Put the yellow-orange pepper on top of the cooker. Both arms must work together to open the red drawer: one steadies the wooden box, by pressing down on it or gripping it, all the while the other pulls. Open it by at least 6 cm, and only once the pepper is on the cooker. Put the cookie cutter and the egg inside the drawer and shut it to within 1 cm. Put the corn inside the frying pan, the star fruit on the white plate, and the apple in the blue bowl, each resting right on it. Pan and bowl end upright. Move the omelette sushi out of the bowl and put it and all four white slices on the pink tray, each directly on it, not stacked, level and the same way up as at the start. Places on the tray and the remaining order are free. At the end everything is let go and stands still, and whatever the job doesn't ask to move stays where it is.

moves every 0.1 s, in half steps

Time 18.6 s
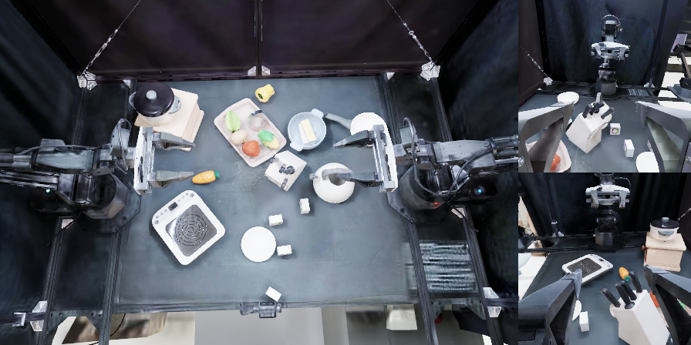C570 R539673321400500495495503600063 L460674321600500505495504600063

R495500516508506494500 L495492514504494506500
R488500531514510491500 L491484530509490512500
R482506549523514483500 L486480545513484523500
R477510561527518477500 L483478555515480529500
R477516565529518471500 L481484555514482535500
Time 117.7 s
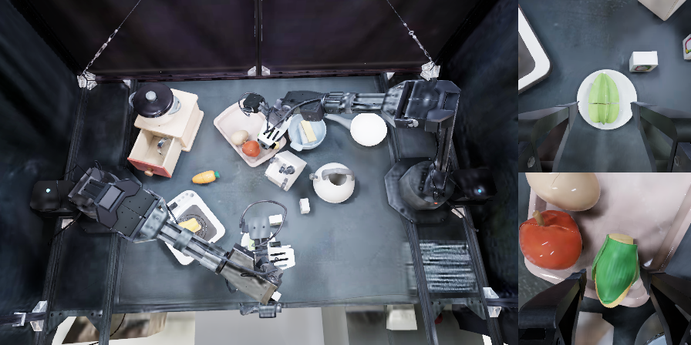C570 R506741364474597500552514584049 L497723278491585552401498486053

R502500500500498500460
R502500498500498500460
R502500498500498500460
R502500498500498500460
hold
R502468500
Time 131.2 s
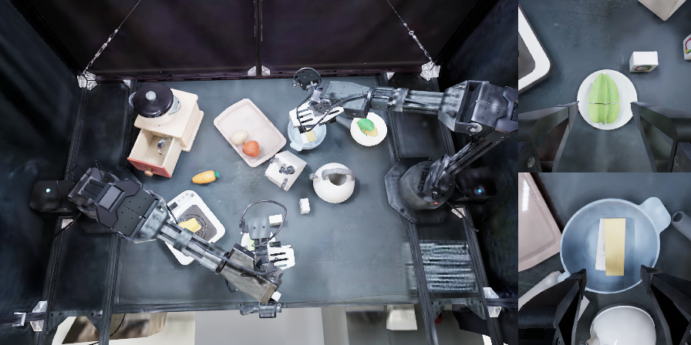C570 R537726368493598516595502530053 L497723278491585552401498486053

R506536490500500492500
R508530490498498492500
R510530490496498492500
R506520494498498494500
R502510500500500496500
R504510500
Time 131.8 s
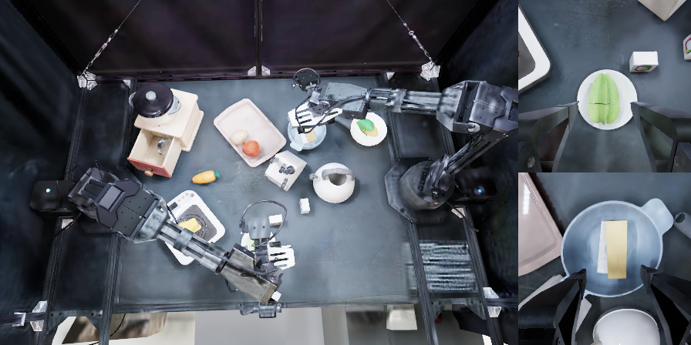C570 R536726368493598517596502529053 L497723278491585552401498486053

R504512498
R504512498
R504512498
R504512496
R504512496
R504512498
R504512498
R504512496
R502512498
R504512498
R502512498
R502512498
R502512498
R504514496
R504514496
R504512498
R504512498
R504512496
R504512496
R504512496
R504512496
R504512496
R504512498
R502510498
R502506498
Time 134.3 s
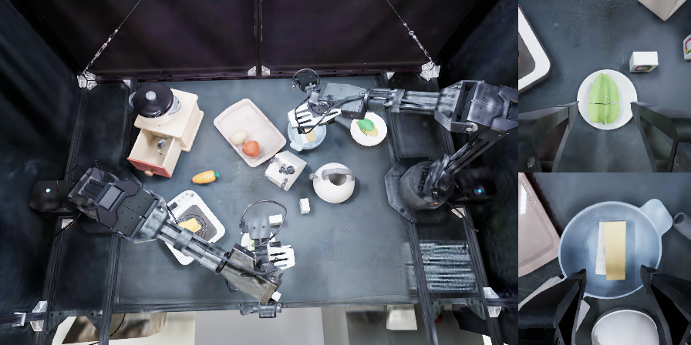C570 R537727368494598517596501529053 L497723278491585552401498486053

R502504498
R502504498
R500528510500508502500
R501552524502516504500
R503568524500512502500
R507572518
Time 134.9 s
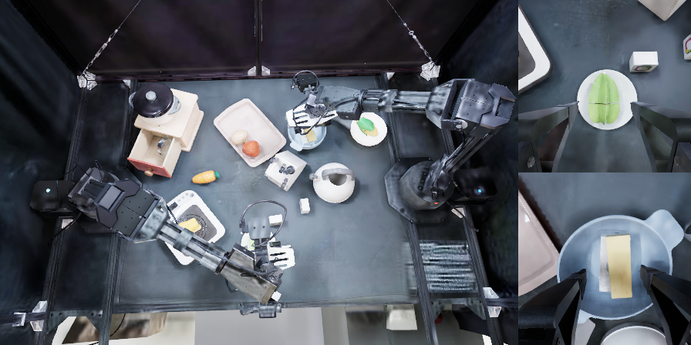C570 R535734371492598518597503524053 L497723278491585552401498486053

R510560510
R510550504
R510532502500502498460
R510518500500500498460
R510510498500500498460
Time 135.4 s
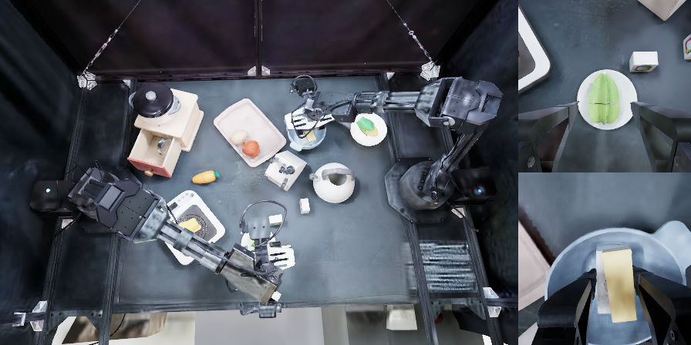C570 R535741373492598518597503523033 L497723278491585552401498486053

R510510498498500498468
R510510498498500498468
R510510498498500498468
R506476498
R502442500500500500490
R502416498
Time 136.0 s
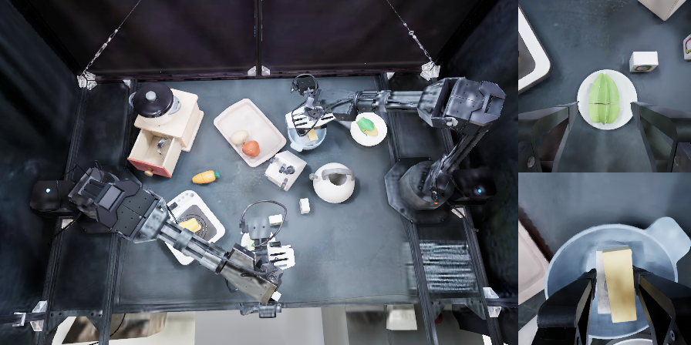C570 R536736372494598518597502523033 L497723278491585552401498486053

R498402498502498502490
R498434498
R496464498
R494484498
R494488500
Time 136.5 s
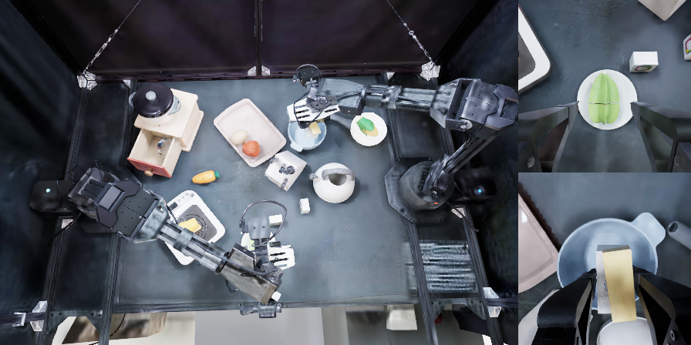C570 R537728372495598518598501522033 L497723278491585552401498486053

R496488500
R494488500
R496492500
R496492500
R496492500
R496492500
R498494500
R498494500
R498494500
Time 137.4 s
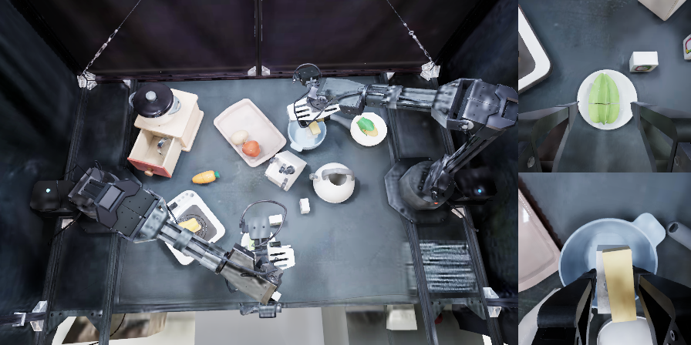C570 R536727372494598518597502523033 L497723278491585552401498486053

R498496500
R496496498
R498496500
R498496500
R498496500
R498496500
R498496500
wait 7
R474504505498490500490
R449506512498478498490
R431510517496470496490
R423510516496468496490
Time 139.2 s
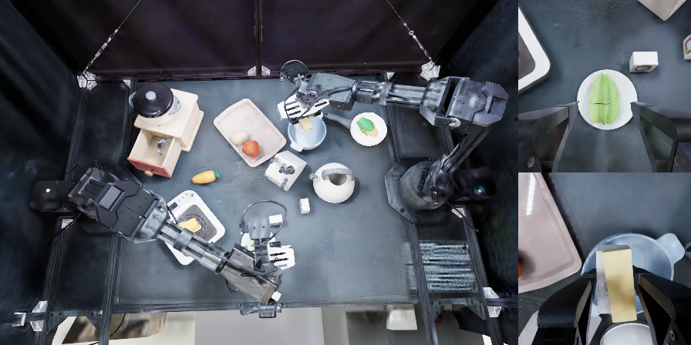C570 R527725375491598517593502536033 L497723278491585552401498486053

R435508513498474498490
R435506513498474498490
R427504515498470498490
R435506513498474498490
R433506513498476500490
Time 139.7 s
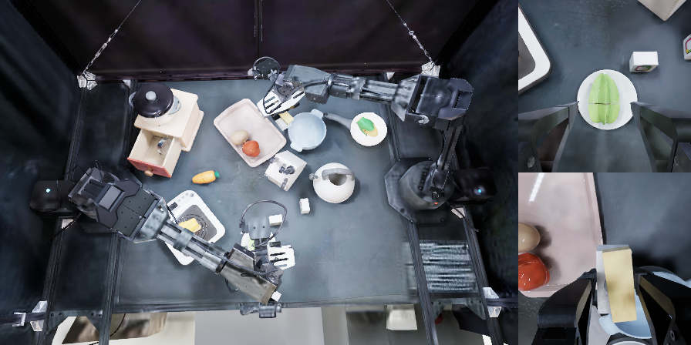C570 R512725379488598515583502555033 L497723278491585552401498486053

R427506515498476500490
R425506516498474500490
R423510516500470498490
R419512516500466500490
R443512509500474500490
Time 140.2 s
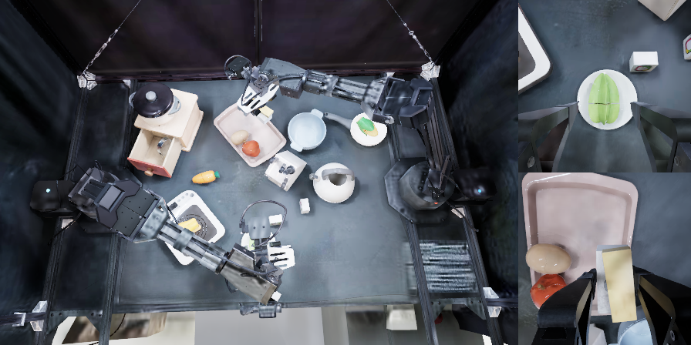C570 R497726383485598512570502571033 L497723278491585552401498486053

R452520508498474500490
R449528512500470500490
R454546508500476500490
R466554504500488500490
R480540499
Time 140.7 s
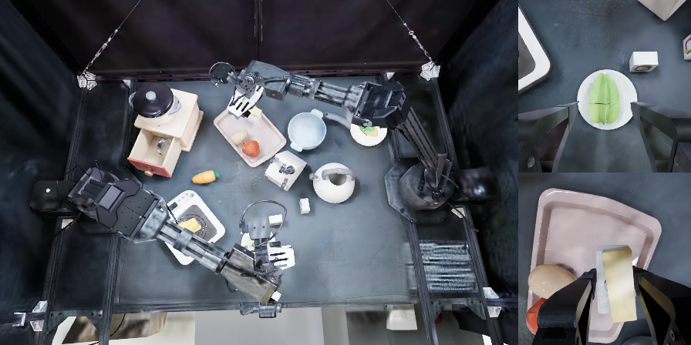C570 R488734386484598510556501583033 L497723278491585552401498486053

R490534496
R496532494498498500490
R502534494
R508538492
R508532492
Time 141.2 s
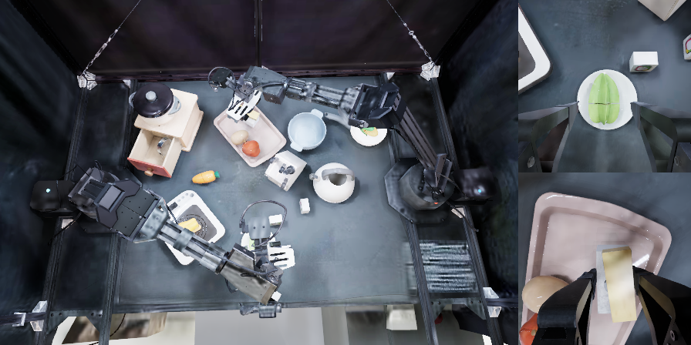C570 R487738386482598510555501583033 L497723278491585552401498486053

R508528492
R506528492
R506530492
R506528492
R506520492
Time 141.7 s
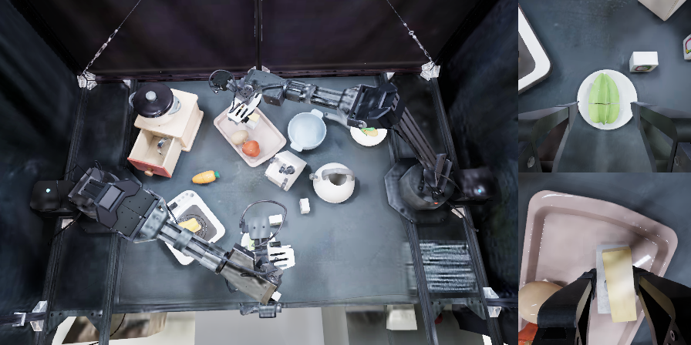C570 R487741386482598510555501583033 L497723278491585552401498486053

R506516492
R506514494
R502508498
R504510496
R502510496
R504510496
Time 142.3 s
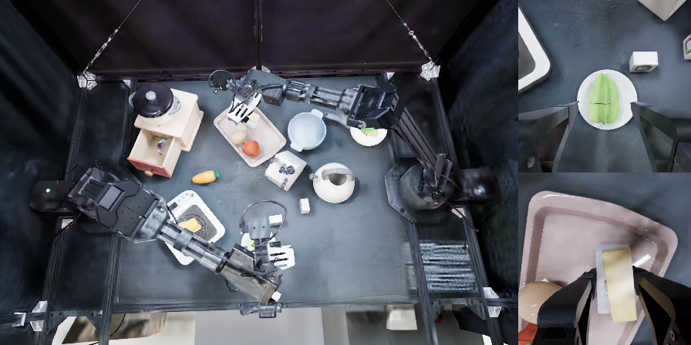C570 R486741386483598510555501583033 L497723278491585552401498486053

R502510496
R502510496
R502510496
R502510496
R502510496
R502510496
R504512496
R504512496
R502508496
R502508496
R504510496
R504510496
R502508496
R502508496498502500518
R504510496498502500518
R504510496498500498516
R504508496
R506508496
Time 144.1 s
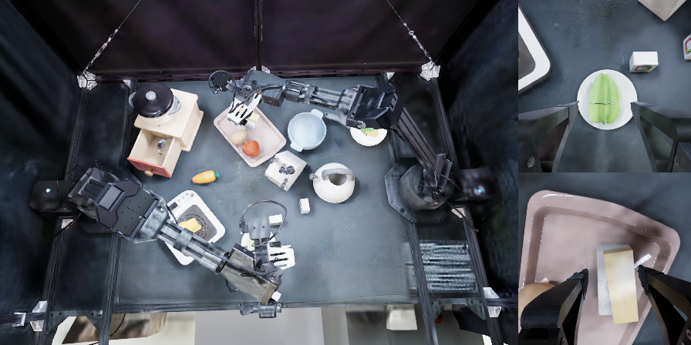C570 R486742386483598509555502583050 L497723278491585552401498486053

R504504498
R502502496
R506462494
R510420494500500502500
R510392498498506504500
R506376502498512508500
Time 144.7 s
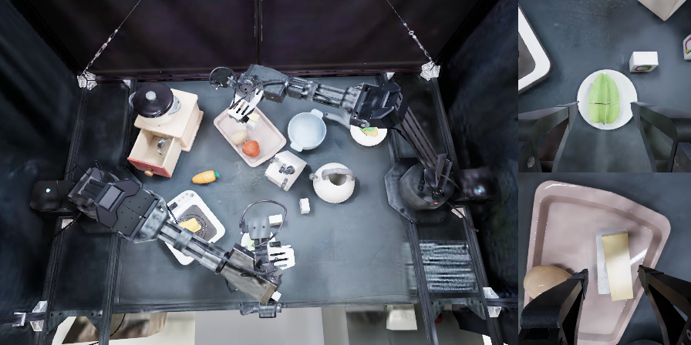C570 R489736385485599508555501583050 L497723278491585552401498486053

R511406475490522508505
R518438449484530505505
R518462451486524503500
R521476437488520501500
R522480423486520501500
